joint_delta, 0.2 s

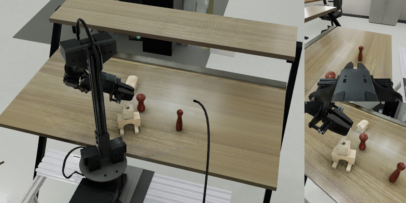R joints 43 4 46 -59 87 142, 219 12 121, 31 -87 -38, -94 -34 1, 7. Camera -591 -293 839, 73 22 -65, 28 -96 0

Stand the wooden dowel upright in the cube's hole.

R496504499501497506493
